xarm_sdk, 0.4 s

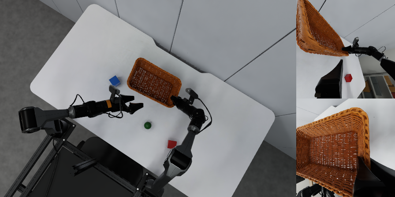R 470 -150 118, 19 67 -72, 4 -74 -67, 11. L 326 -1 282, 68 -62 -39, -14 -63 77, 99. Camera 211 -145 1432, 14 9 -99, 54 -84 0
right.set_servo_cartesian([469.8, -149.6, 117.8, -136.9, -10.0, -5.7])
right.set_gripper_position(97)
left.set_servo_cartesian([325.7, -0.8, 281.9, 116.8, -31.0, 32.9])
left.set_gripper_position(845)

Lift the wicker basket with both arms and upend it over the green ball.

right.set_servo_cartesian([431.6, -140.7, 134.6, -125.0, 0.9, -17.8])
right.set_gripper_position(0)
left.set_servo_cartesian([339.0, -15.6, 277.8, 102.6, -38.2, 49.7])
left.set_gripper_position(850)
